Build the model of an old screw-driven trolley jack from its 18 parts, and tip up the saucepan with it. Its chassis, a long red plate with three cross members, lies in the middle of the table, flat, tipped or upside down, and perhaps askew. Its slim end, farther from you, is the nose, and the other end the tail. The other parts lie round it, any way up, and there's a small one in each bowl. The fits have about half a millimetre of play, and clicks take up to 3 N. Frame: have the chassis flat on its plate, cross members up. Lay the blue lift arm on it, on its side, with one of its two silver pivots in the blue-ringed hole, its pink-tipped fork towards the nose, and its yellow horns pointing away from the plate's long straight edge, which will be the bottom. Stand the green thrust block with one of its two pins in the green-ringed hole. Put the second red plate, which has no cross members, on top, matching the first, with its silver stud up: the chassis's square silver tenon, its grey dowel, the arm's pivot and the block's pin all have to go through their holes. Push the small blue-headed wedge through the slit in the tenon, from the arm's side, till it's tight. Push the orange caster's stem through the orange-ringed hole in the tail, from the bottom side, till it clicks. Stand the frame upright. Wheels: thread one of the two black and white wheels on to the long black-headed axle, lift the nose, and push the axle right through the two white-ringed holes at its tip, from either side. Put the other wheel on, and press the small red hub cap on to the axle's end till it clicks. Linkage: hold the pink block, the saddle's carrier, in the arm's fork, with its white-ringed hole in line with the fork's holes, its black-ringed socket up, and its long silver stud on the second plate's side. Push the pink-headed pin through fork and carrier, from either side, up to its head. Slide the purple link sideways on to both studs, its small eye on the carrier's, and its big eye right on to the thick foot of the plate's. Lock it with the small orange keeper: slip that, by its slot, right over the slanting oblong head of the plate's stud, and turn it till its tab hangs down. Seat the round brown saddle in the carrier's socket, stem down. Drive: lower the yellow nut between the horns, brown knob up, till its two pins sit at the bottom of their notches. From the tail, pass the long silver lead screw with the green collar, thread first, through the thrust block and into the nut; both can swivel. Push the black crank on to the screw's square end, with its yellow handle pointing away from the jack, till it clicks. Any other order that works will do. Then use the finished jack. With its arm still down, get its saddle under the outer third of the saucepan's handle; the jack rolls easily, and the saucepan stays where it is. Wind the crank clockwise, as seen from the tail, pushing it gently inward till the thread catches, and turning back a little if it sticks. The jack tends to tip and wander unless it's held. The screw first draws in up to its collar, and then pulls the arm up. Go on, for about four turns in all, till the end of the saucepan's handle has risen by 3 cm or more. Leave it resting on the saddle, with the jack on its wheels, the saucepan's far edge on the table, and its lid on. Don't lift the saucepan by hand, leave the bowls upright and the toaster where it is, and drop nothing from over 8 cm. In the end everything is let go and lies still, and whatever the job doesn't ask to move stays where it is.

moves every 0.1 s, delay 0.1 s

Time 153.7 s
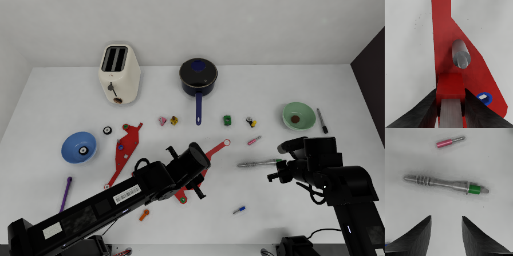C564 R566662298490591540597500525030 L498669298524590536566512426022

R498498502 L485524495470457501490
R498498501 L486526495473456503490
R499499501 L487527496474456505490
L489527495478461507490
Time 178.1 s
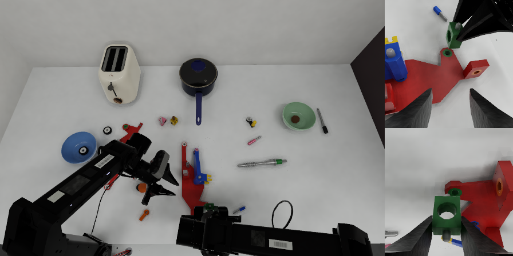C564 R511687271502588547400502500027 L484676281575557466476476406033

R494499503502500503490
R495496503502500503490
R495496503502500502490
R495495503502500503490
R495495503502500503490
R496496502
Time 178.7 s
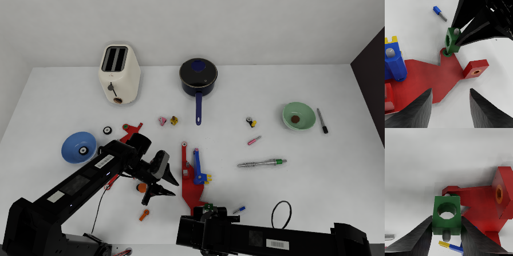C564 R510688271501588548400501500027 L484676281575557466476476406033

R497497502
R499498501
R499498501
hold
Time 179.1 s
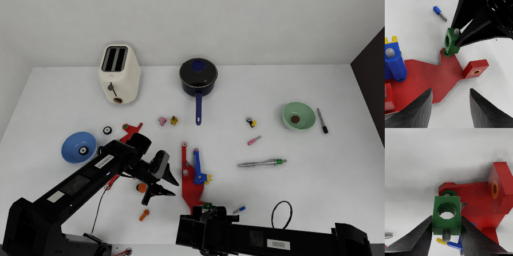C564 R509687272500587549400499500027 L484676281575557466476476406033

hold
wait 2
R499502501499500499490
R498503502498500498490
R499504501
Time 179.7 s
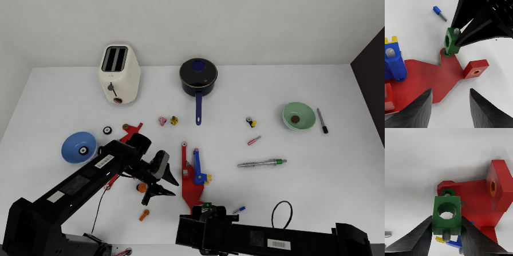C564 R509687272499587549400499500027 L484676281575557466476476406033

R500505499
R500506499
R501507499
R501508498
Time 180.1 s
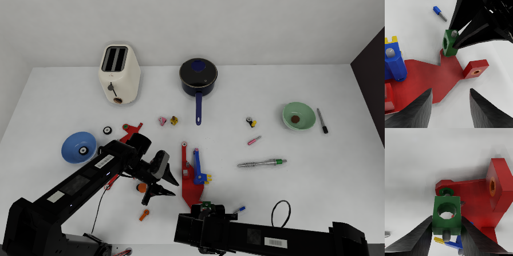C564 R508688273500587549400500500027 L484676281575557466476476406033

R500509498
R500508498
R500507499
R500505499
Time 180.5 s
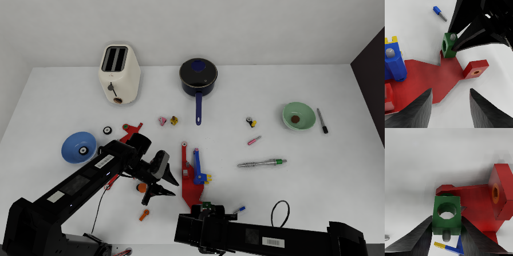C564 R508689273500587549400500500027 L484676281575557466476476406033

R500504499
R501504499
R501504499
R500503499
R500502499
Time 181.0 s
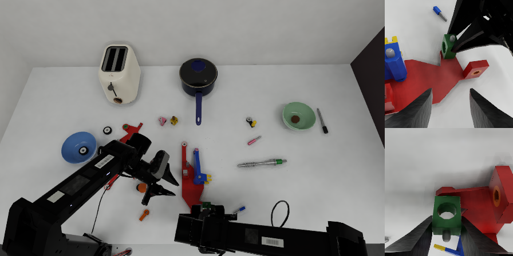C564 R508690273500587548400501500027 L484676281575557466476476406033

R501501499
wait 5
R500501499500500500514
R500501499500500500513
R500501500500500499510
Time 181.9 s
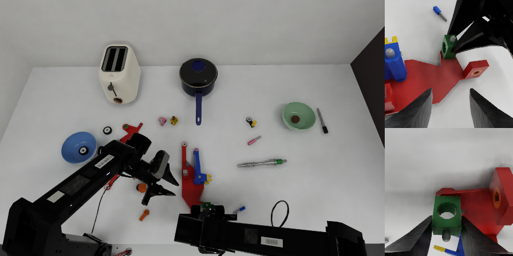C564 R508691272501588548400501500033 L484676281575557466476476406033

hold
hold
R499498501
hold
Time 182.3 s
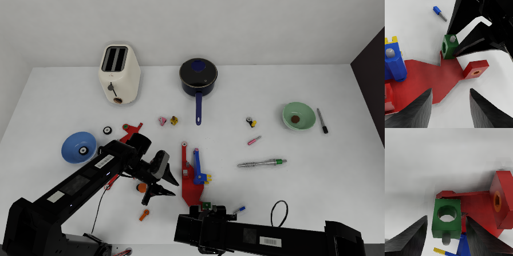C564 R508691272501588548400501500038 L484676281575557466476476406033

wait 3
R500495497 L495498506501499500500
R500489494 L490496512502498499500
R500475493498498502491 L477490527508500497500
R501463493495497504491 L468487537512502495500
R499461519491499509495 L466486536513504495500
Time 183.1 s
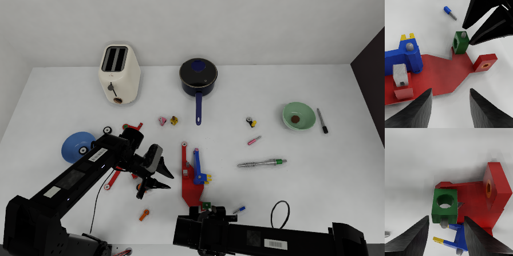C564 R507684271499588547400499499033 L478673289577557472478483404033

R499467544488502511500 L470488529512505495500
R496481561492501514500 L479492519507503497500
R491493561495498517500 L486495511504501498500
R488509547499495514500 L494497504
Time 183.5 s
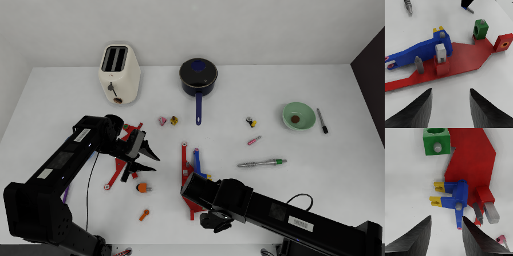C564 R508674289487592537401485505030 L468669300580556478475497403033

R486520533501493512500 L497499501
R488522515501494507500
R490515507501496504500
R493507502
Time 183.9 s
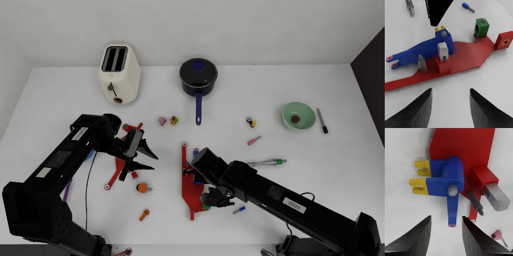C564 R505681301475590536404473500030 L467669300580556478474499403033

R496503500
R498501500
R498501500
R498501499
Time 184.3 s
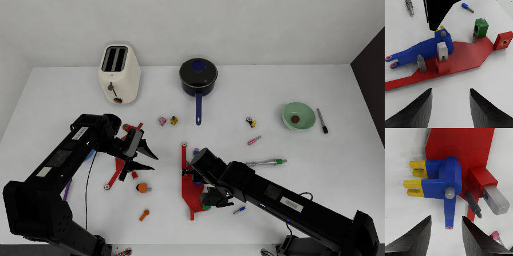C564 R504681301474589537404473499030 L467669300580555478474498403033

R498501499
hold
hold
hold
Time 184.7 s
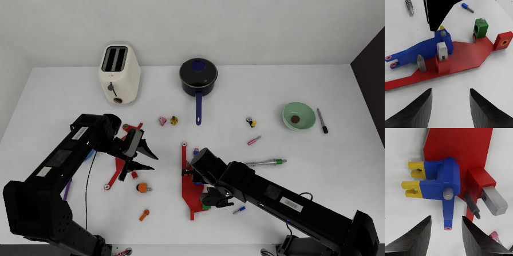C564 R504682301473589536404472499030 L467669300580555477474498403033

hold
R498504502
R497509504
R496512505
R496510504
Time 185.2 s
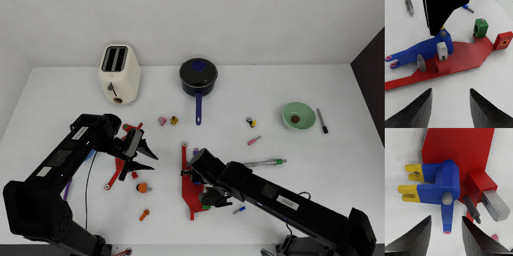C564 R503685301473590536404472498030 L467669300580555477474498403033

R497508504
R497507504
R498506503
R498505503
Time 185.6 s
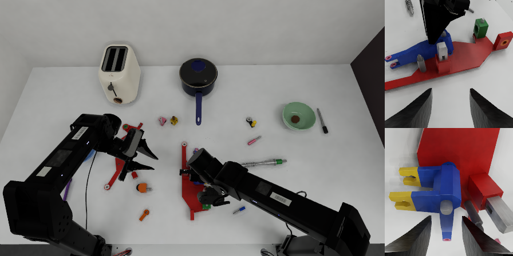C564 R501688302473589536404472498030 L467669300580555477474498403033

R498506503
R499504502
R499502502
R499502502
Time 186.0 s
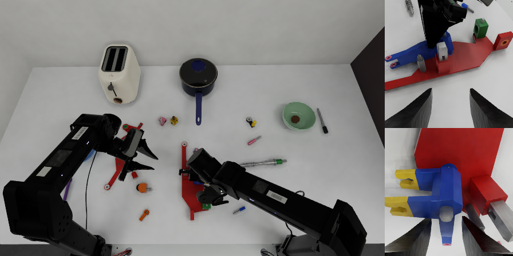C564 R501689303473589536404472498030 L467669300580555477474498403033

R499501501500501500470
R500500501500501500470
R500500501500501500484
R500499501500501500487
